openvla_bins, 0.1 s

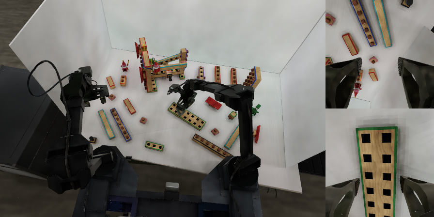R 118 13 1107, -12 62 77, 61 -57 56, 67. L -296 -23 860, -4 35 93, -98 19 -11, 55. Camera 996, 1 -50 -87

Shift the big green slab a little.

128 129 130 128 128 128 255 128 128 128 128 128 128 207
